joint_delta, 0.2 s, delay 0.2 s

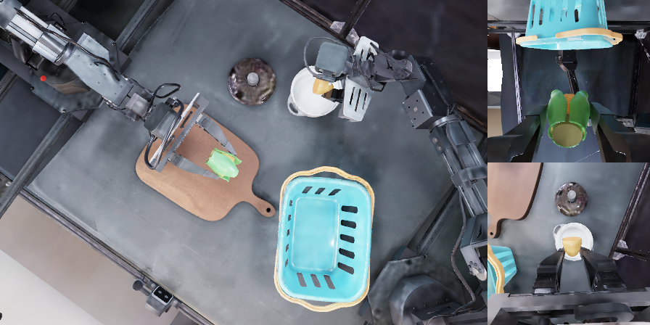R joints -41 21 -3 27 59 -72, 263 -39 127, -14 44 -89, 94 34 1, 26. L joints 1 -12 56 2 -34 -1, 6 45 222, 0 -99 -17, 100 0 0, 46. Camera -18 -21 912, 7 5 -100, 57 -82 0

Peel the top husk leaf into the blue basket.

R478546462534516436494 L500500500500500500490
